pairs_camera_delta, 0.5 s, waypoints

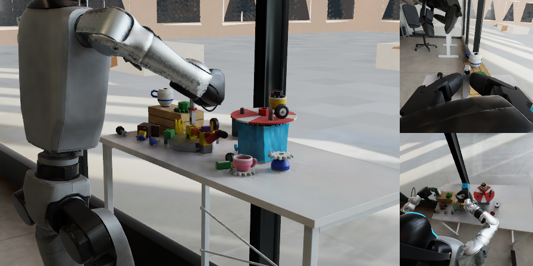R -16 -125 1463, -53 -11 84, 84 -18 51, 8, tips -24 73 122, -22 87 115, -53 38 50. L -137 -184 1522, 35 89 -29, 93 -31 17, 36, tips 22 60 122, 25 102 125, 50 39 48. Camera 372, 1 -97 -22

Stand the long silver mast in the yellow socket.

R: position x=-2 y=+14 z=+2 rotation rx=-0.8 ry=+0.4 rz=+0.7 grip=-8 thumb thumb_x=+0 thumb_y=+0 thumb_z=+0 middle middle_x=+0 middle_y=+0 middle_z=+0 | L: position x=+0 y=+0 z=+0 grip=+7 thumb thumb_x=+0 thumb_y=+0 thumb_z=+0 index index_x=+0 index_y=+0 index_z=+0
